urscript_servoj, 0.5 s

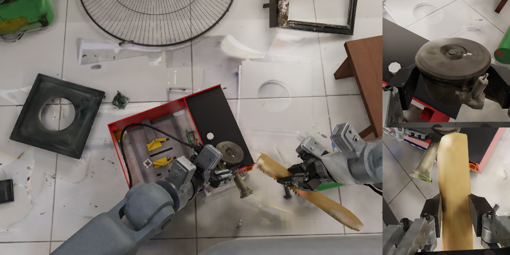R joints 30 22 -113 116 78 -18 -8, 274 -158 232, 5 52 -85, 75 -59 -31, 29. L joints 70 -56 14 -108 -29 26 -2, 338 -34 181, 50 -61 -62, -67 -72 17, 68. Camera 105 62 1183, 30 -1 -96, -2 -100 0
servoj([0.5222, 0.3861, -1.9713, 2.0332, 1.3631, -0.3139, -0.1382]) # right
rq_move(183) # right
servoj([1.2267, -0.9694, 0.2469, -1.8808, -0.5028, 0.4588, -0.0401]) # left
rq_move(83) # left

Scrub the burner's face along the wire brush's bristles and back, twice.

servoj([0.3960, 0.4193, -2.0358, 1.9692, 1.0594, -0.1585, -0.0696]) # right
rq_move(255) # right
servoj([1.2285, -0.9697, 0.2488, -1.8804, -0.5023, 0.4605, -0.0413]) # left
rq_move(187) # left
